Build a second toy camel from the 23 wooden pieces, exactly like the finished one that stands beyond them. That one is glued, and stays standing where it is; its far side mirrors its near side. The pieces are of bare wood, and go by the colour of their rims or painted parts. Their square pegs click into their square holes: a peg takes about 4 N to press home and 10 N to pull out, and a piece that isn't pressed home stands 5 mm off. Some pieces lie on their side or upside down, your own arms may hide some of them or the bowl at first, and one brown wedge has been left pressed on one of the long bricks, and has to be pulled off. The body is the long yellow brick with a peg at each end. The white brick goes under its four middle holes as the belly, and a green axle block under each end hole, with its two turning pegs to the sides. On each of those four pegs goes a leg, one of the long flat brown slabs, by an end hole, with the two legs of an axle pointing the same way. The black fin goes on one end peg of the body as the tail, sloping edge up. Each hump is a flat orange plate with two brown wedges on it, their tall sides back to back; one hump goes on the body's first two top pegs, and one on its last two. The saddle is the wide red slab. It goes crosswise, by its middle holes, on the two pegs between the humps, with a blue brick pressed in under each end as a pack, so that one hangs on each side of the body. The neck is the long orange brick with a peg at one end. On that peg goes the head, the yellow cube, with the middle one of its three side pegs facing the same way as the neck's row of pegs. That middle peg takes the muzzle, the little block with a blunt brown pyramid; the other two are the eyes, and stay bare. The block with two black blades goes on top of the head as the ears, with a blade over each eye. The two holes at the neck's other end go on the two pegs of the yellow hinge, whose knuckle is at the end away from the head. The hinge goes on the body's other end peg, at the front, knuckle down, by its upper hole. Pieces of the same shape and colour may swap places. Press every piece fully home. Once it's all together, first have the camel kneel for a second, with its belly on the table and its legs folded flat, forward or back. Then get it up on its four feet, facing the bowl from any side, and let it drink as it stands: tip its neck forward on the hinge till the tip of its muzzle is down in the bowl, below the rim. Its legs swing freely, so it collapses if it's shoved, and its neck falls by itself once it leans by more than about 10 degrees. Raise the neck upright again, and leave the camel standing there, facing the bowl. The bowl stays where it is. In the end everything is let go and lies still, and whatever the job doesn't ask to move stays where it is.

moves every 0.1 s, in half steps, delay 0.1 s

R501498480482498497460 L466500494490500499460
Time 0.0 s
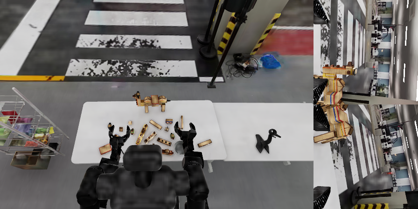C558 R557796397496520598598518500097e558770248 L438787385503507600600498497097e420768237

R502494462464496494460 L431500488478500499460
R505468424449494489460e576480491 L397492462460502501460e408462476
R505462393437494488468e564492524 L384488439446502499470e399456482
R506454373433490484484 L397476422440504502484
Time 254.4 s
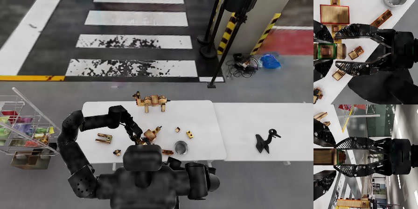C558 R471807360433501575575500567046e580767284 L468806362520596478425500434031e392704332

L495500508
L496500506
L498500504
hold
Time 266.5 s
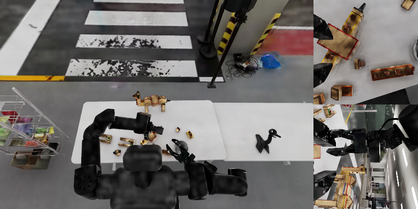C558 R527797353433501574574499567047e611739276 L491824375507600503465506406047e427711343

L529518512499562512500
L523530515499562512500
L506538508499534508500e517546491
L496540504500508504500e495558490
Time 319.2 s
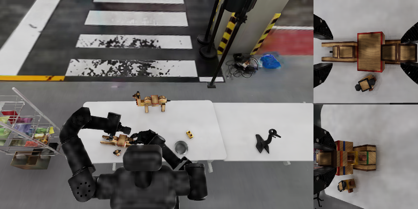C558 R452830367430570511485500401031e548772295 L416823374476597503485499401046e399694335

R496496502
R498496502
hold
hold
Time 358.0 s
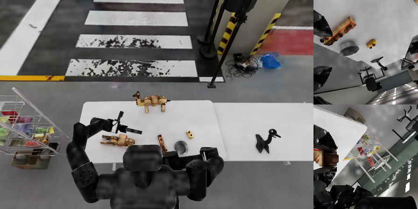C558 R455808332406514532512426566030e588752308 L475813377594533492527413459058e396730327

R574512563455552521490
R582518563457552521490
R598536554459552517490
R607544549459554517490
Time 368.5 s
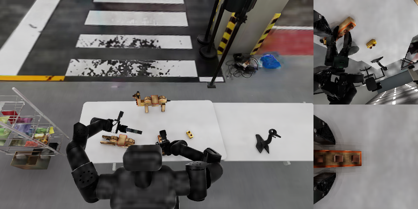C558 R516857373486587548596500527054e586756303 L475813377594533492527413459058e396730327

R500500502502500498462
R500500502502500498462
R498500500500500500470
R500500500500500500487
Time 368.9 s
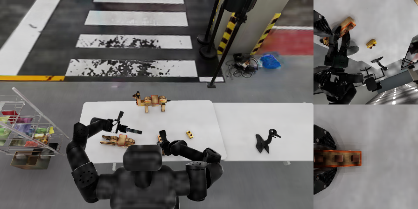C558 R516857373487587548596500527031e586756303 L475813377594533492527413459058e395730327

R500500502500500500486
R500500502500500500486
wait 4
R500484500 L518512495513504511500
R500468500 L535526488524508525500
R514434505502498500490 L572538473530512534500
R529412510502494500490 L598552464535514540500
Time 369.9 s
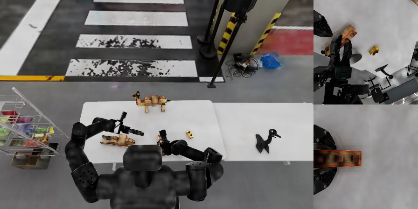C558 R517853372487587547596500527031e589754303 L480818376588547494537423448058e395728327

R570414522502490500490 L613556453532516538500
R598424526502488502490 L613558453532516536500
R626444528502490500490 L609560455532514536500e569532520
R626456526502490498490e562432466 L609562453530514536500e587542516
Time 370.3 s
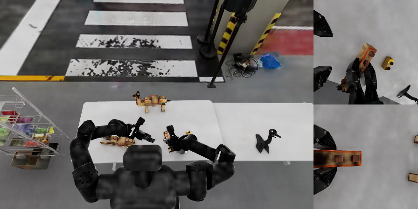C558 R532839375483587546594501534031e602742302 L500831370570572503551453428058e404729331

R632470524502490498490e552438465 L611562453531514538500
R632478524502492500490 L611562457533514540500
R640494521502492498490 L580550467531514538500
R638498523502492498490 L550538475526512534500
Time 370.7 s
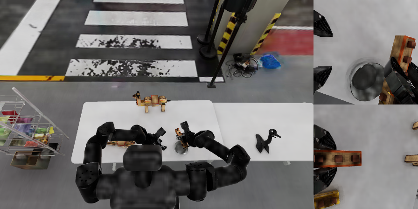C558 R557833380478586545591501542031e612730296 L522844362547587516553487416058e425736334

R634518521500490496490 L520520495515506519500e545526485
R630536522500488496490 L508508495e505526484
R579546511500494498490 L494504502
R532548502
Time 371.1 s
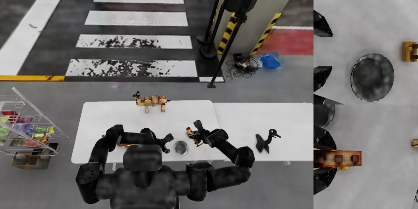C558 R582837384476586544587499549031e614726294 L526847359538590523550501413058e436740332

R496532496
R500514494
hold
hold
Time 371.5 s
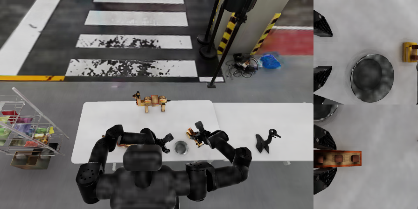C558 R584842384476587544587499549031e613728295 L526847360538590523550501413058e436741332

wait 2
R500506498
R500512498
R500512498498500502490
R498510496
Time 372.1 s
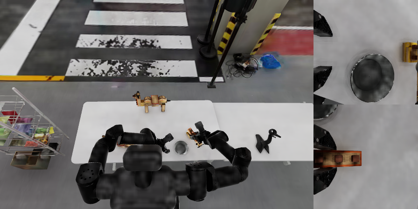C558 R584843384475586544587500549031e612729295 L526847360538590523550501413058e436741332

R500510498
R500510498
R500510496
R500506498
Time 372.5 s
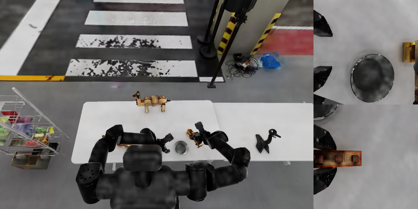C558 R584845384475586544587500549031e612730295 L526847360538590523550501413058e436741332

R498504498
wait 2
R500504496500498502490
R502506494
R504508494
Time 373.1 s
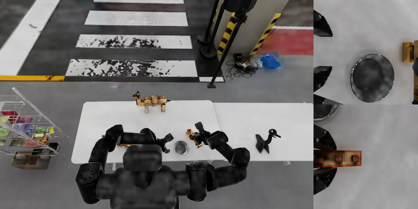C558 R584845384474586544587501550031e612730295 L526847360538590523550501413058e436741332

R500504498
R498504500
R498504500
R498504500
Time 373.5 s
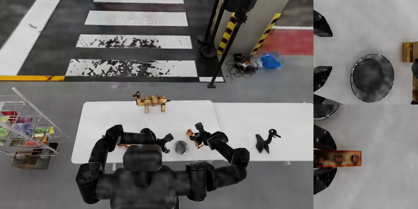C558 R584846384474586544587501550031e611731295 L526847360538590523550501413058e436741332

R498504498
R498506498
R500506498
hold
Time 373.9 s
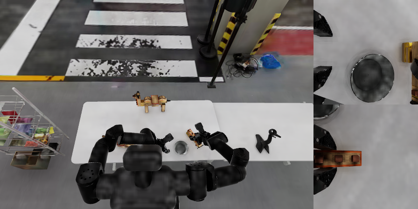C558 R584847384474586544587501550031e611731295 L526847360538590523550501413058e436741332

hold
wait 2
R500504498
R500506496
R500508494
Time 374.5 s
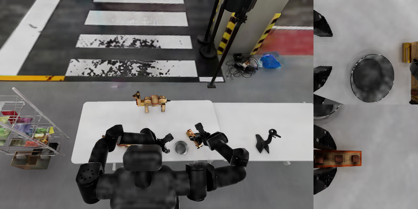C558 R584848384474586544587501550031e611732295 L526847360538590523550501413058e436741332

R499510492498500498490
R499512490
R499514490
R499516488
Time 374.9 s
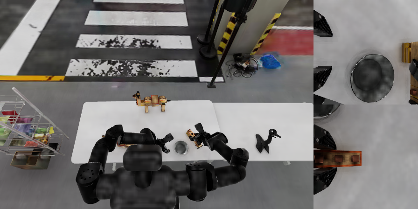C558 R584848384474586544587501550031e611732295 L526847360538590523550501413058e436741332

R499516486496500500490
R499516484
R501518484
R501518484
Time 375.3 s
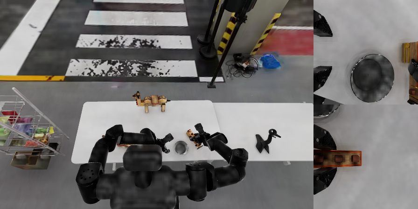C558 R584849383474586544587501550031e610733296 L526847360538590523550501413058e436741332

R501516484
R500500500500500500490
R500500500
hold
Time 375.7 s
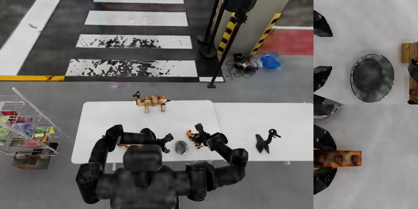C558 R584849383474586544587501550031e611733295 L526847360538590523550501413058e436741332

hold
hold
hold
R500486498 L492476501496482498489
R500470498 L482452503492464499489
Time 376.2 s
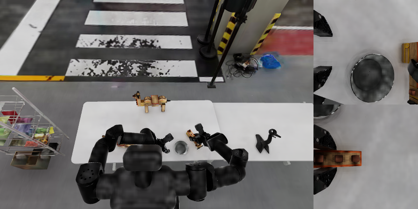C558 R584849383474586544587501550031e611732295 L526847360537590523552500415057e434741332

R476440498496504502490 L460440505488448495492
R450418499492510506490 L444440506484436493500e422532471
R418424501479524519490 L426452507482432493500e417540457
R410446496466538526490 L426458505482432493500
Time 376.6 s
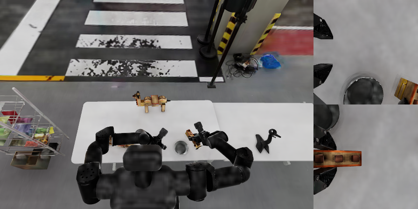C558 R578840379474588539590508542031e613727294 L514836361528592528581493442048e422744329

R404462496462544529490 L416466507484432493500
R408468500464546528490 L416470507484432493500
R416478497462546529490 L410478508484432495500
R416482495462546529490 L410480510484432495500
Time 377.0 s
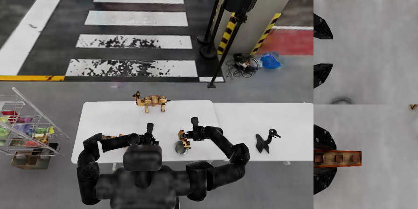C558 R558833375465591522594535504031e610731300 L496830363517594528598486490048e407750319

R413486494460546529490e467548512 L408486508484432495500
R413490490460546529490e466550504 L408488508484432493500
R411496486460546531490 L408494508484432493500
R413498486460548529490 L406496510484432495500
